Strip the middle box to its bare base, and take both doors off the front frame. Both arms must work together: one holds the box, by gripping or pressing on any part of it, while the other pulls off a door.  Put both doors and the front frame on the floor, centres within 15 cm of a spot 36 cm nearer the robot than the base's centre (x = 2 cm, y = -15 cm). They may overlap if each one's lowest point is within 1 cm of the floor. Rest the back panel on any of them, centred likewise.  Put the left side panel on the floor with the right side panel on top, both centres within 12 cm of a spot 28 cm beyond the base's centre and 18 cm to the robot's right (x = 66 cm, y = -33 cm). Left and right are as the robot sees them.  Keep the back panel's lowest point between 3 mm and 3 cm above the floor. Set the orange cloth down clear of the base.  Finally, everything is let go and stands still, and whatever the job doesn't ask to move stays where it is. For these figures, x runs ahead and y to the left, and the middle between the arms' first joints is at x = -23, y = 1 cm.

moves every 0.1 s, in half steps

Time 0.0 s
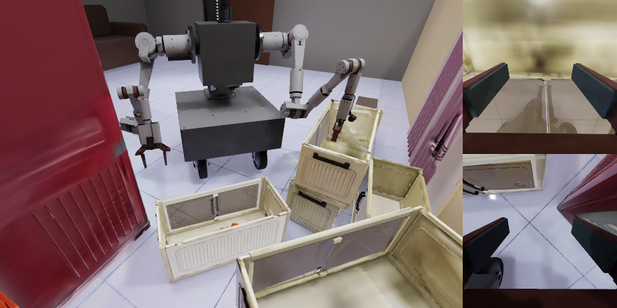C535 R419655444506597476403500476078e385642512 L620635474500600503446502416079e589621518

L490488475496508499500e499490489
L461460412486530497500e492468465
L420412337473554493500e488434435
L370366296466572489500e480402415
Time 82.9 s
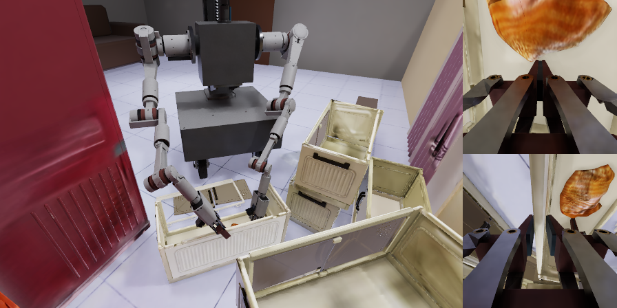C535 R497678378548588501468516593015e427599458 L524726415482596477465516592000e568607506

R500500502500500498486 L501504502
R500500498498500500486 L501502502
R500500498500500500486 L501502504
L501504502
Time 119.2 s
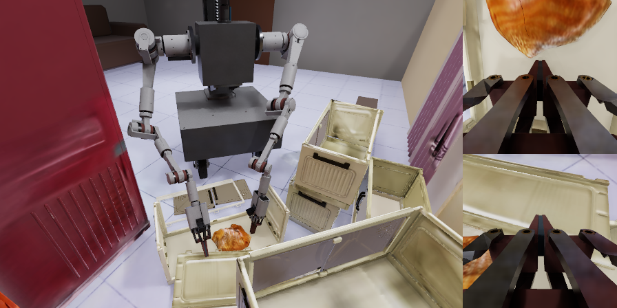C535 R476711377523576440407500464000e402637493 L525726415483596477465516592000e568607505

hold
R498492508500500500532 L501502504
R496486517500500500532 L501502504
R495484521500500500526 L501504502
R494484523500500500508
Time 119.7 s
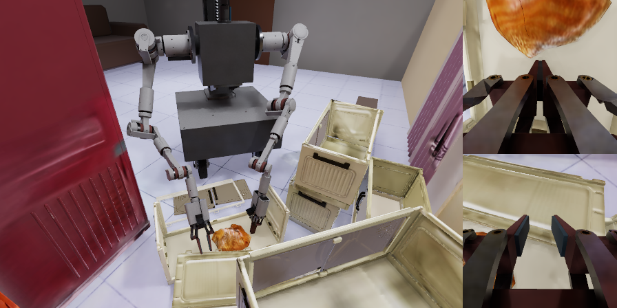C535 R476708380523576440407500464031e400638495 L525726415483596477465516592000e568607506

R496488516
R494488515
R493484519
R495482521 L500502502
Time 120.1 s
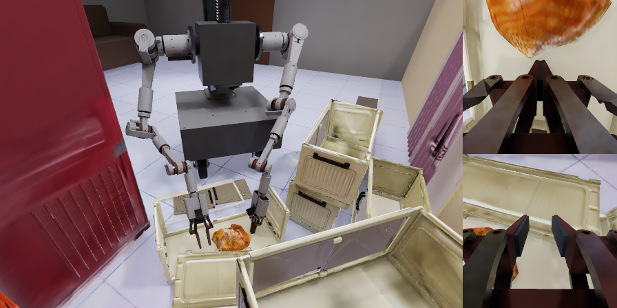C535 R475705384523576440407500464031e397639498 L525726415483596477465516592000e568607505

R495482521
R496488516 L501502504
R499496506 L501504504
L501504502
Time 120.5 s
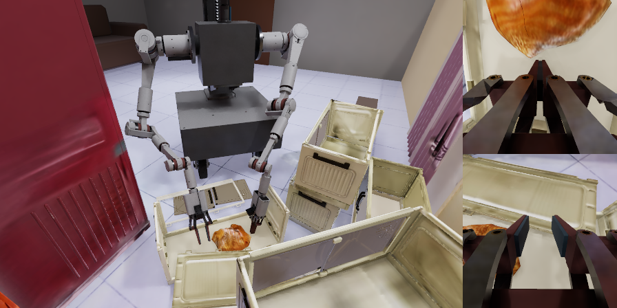C535 R474703386523576440407500464031e395640500 L525726415483596477465516592000e568607506

hold
hold
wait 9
R500500500500502498500e500500500
R500502498501504496500e498500501
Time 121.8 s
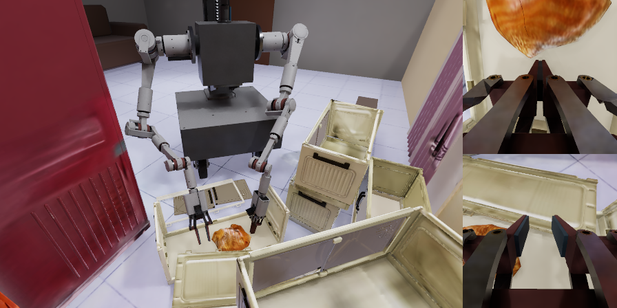C535 R474703386523576440406501465031e395640500 L525726415483596477465516592000e568607506

R499504496500508492500e497502503
R499508496499512487500e494502509
R497512497498516483500e491504510
R495512495499520479500e489504512
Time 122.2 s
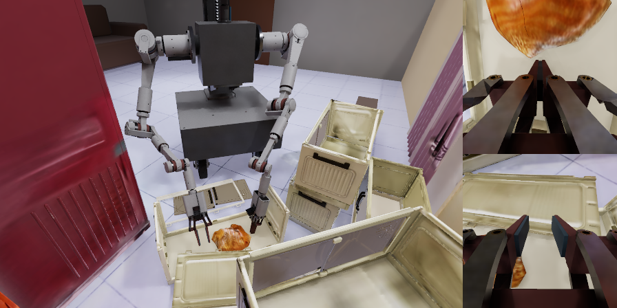C535 R474703385525573436404511474031e394640501 L525726415483596477465516592000e568607506

R495516495500522475500e488504514
R495514495499524471500e488504515
R494516499500526469500e485506517
R494518500500526467500e485506519
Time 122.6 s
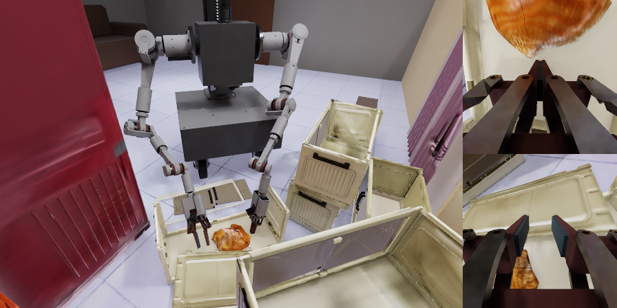C535 R473706383529566431406533492031e391641505 L525726415483596477465516592000e568607506

R496516501501524463500e485506519
R493516504502524461500e482504520
R494516507502524459500e482504520
R495516511504522460500e484504521
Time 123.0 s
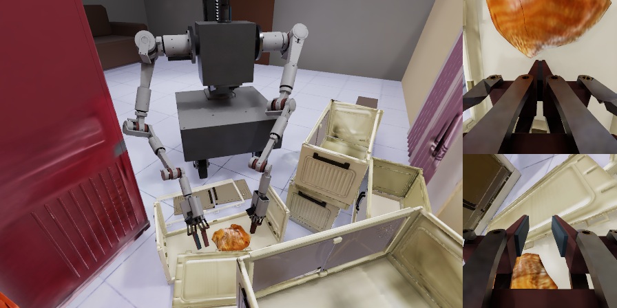C535 R473708384535557425420559508031e388642509 L525726415483596477465516592000e568607506

R493514513506522458500e484504521
R494514515506520458500e484504521
R496514517506518458500e482502520
R495512519506516458500e482502520
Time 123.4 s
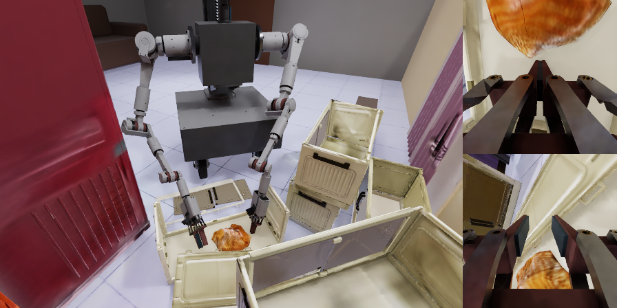C535 R472710387541548422445581521031e385643513 L525726415483596477465516592000e568607506

R494510523508514459500e484502521
R496510524508514461500e485502519
R496508524509512463500e485502517
R499506527508506467500e485500517
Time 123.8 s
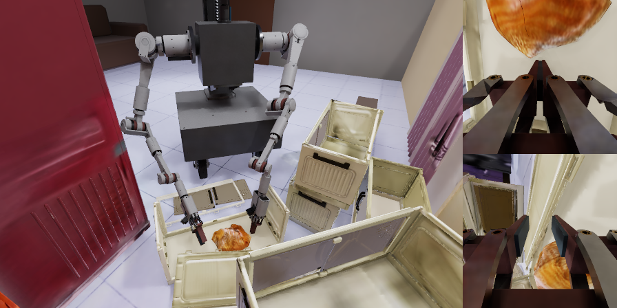C535 R472711391547540421473591530031e382643517 L525726415483596477465516592000e568607506

R496506524508508467500e488500515
R495506521509506471500e490500514
R497506520508504477500e491500510
R496504516504504483500e495500511
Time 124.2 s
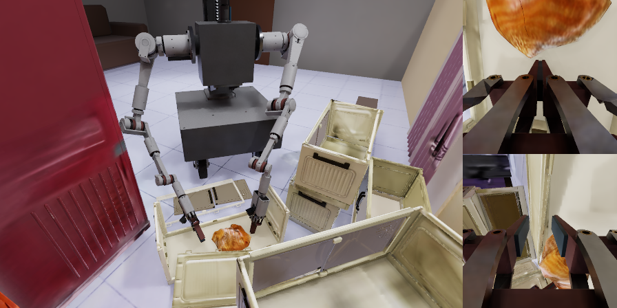C535 R471712395551534421492593535031e379643519 L525726415483596477465516592000e568607506

R499502512503502486500e498500508
R498504508504502493500e497500503
Re500500502
hold
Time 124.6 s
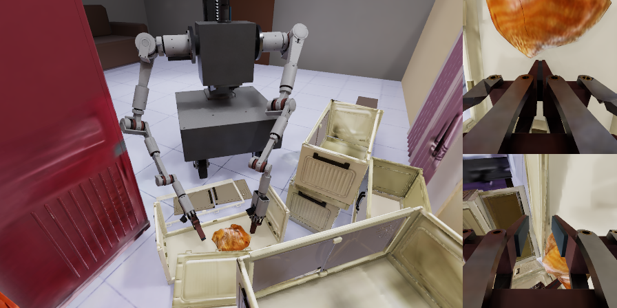C535 R471712397551533421497593537031e379643520 L525726415483596477465516592000e568607506

hold
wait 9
L500502502
hold
L501504504
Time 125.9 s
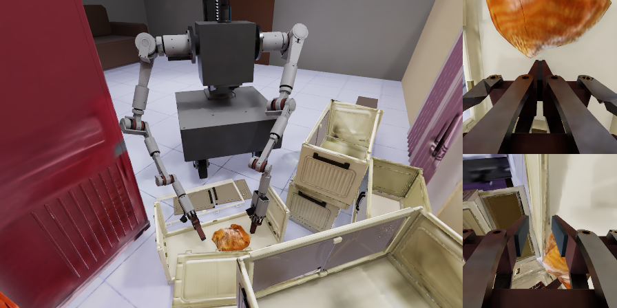C535 R471712397551533421497593537031e379643520 L525726415483596477465516592000e568607505

L501504504
hold
hold
hold
R508508484e515500483
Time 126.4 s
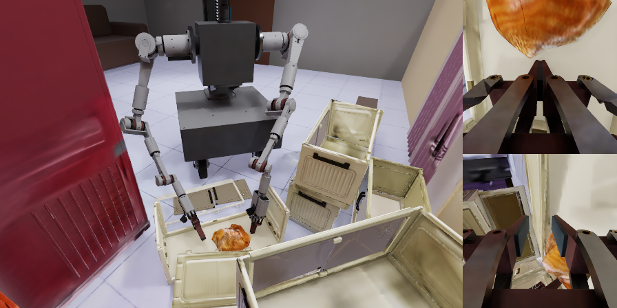C535 R471713397551534421497593538031e381643519 L525726415483596477465516592000e568607506

R527526451e553502454
R548536434e585500435
R549522446e575496447
R524508477e535498476
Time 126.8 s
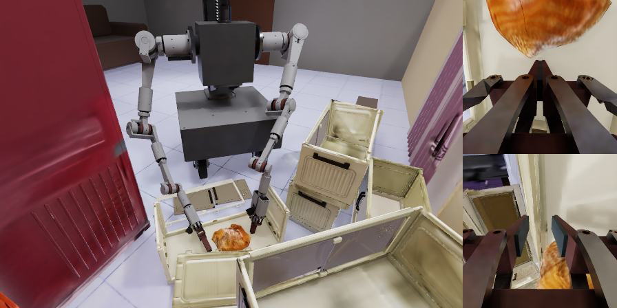C535 R478719387551534421497593538031e392643510 L525726415483596477465516592000e568607506

R505500495
hold
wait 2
R505504487e512496486
R520510464e540490463
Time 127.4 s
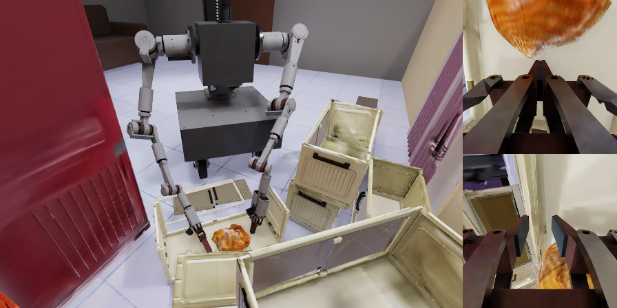C535 R478720386551534421497592538031e393643509 L525726415483596477465516592000e568607506

R533510451e563484448
R532504456e554484456
R515502481e526492480
R503500495
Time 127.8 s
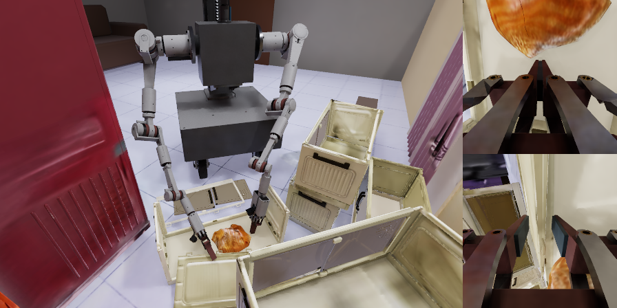C535 R484720378551533421497593537031e403640501 L525726415483596477465516592000e568607506

hold
hold
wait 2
R500492500500500500489
R500486498500500500489
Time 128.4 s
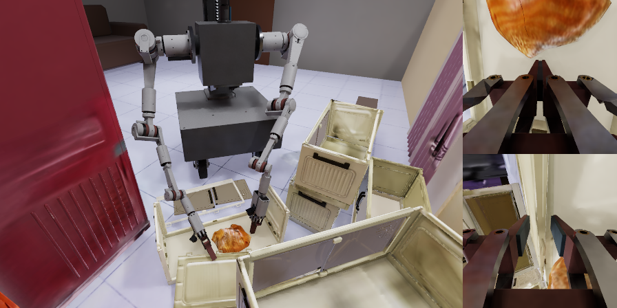C535 R484720378551534421497593538025e402640501 L525726415483596477465516592000e568607506

R501482496500498500492
R499484496
R499482496
R501482496
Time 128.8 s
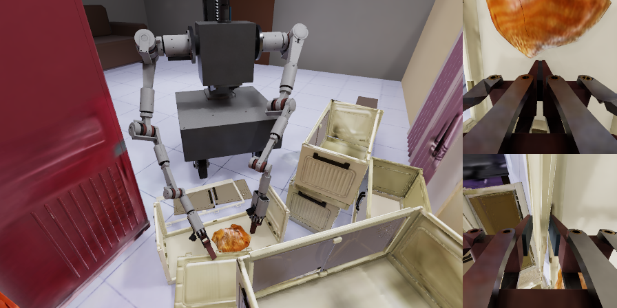C535 R484717377552534421496592538021e399640500 L525726415483596477465516592000e568607506

R500484498
R499484498
R499484496
R501484496
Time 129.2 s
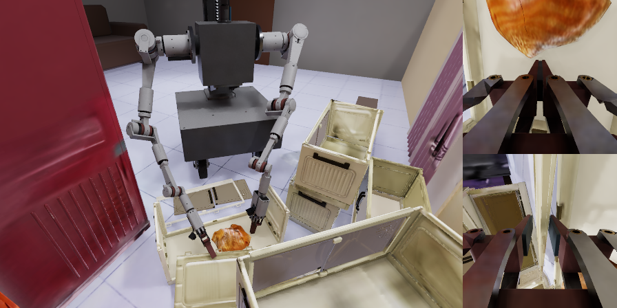C535 R484713376552534421496592538021e396640500 L525726415483596477465516592000e568607506

R500490498
R500496500
hold
hold
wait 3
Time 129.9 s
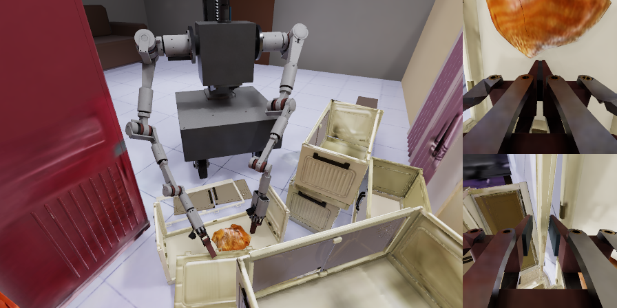C535 R484712376552534421496593538021e396640500 L525726415483596477465516592000e568607506

R500500500500500498479 L498500500
R500500500500500498479 L498496500
R500500500500500500490 L498496500
R500500500500502500491 L498498500
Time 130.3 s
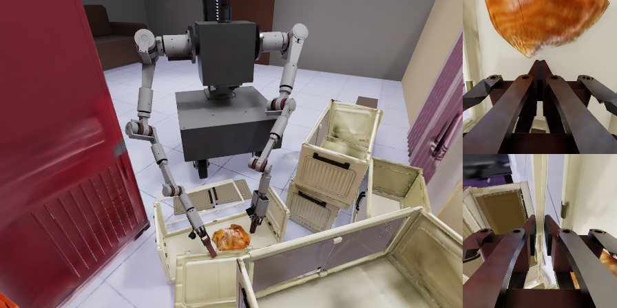C535 R484711376552533421496593537010e395640500 L525726415483596477465515592000e568607505

R500500500500502500491 L499496498
R500500500500500498491 L499496498
L500496498
L499496498
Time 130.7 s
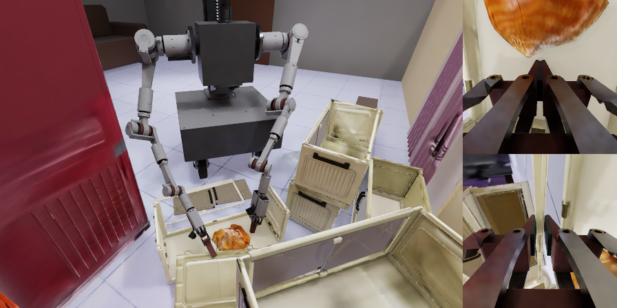C535 R484711376552533421497593537010e396640500 L525726416483596478465515592000e568607505

L499496498
L498496500
L500498500
L499498498
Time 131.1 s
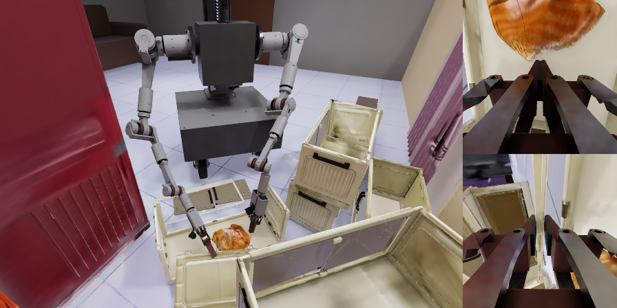C535 R484711376552533421497593537009e396640500 L524725415483596478465515592000e568607505

L499496498
L499496498
L499496498
L500496498
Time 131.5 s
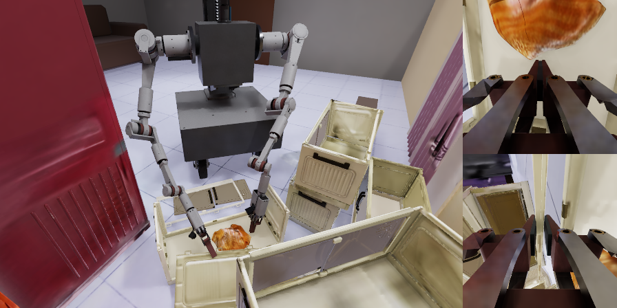C535 R484711376552533421497593537009e396640500 L524724415483596478465515592000e567606505

L499496498
hold
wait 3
L499492496500498500500e500496498
L498470485501492502500e506492493
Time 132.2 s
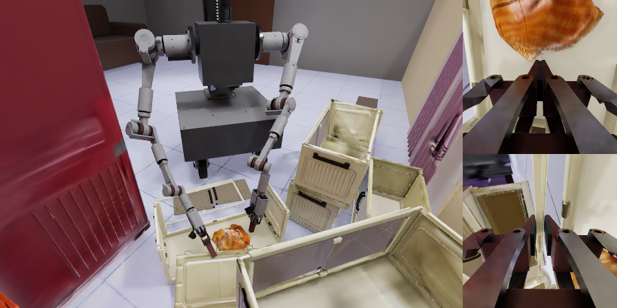C535 R484711376552533421497593537009e396640500 L523723414483596478463514592000e568606504

L498438475505484505500e514484487
L497406464507476506500e519476480
L496382460507470506500e524470477
L495362462507468506500e531466475
